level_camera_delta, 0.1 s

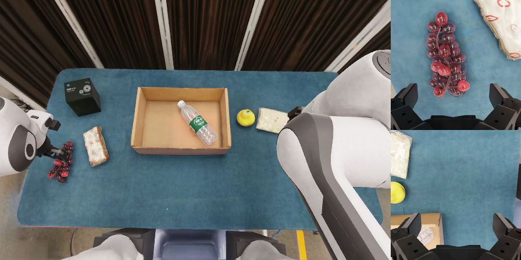R 256 536 163, 0 100 0, -4 0 -100, 85. L -497 742 180, -13 99 -11, 97 10 -21, 85. Camera 855, 1 93 36, 100 -1 0

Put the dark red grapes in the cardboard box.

R500500500 L494515509502481500499
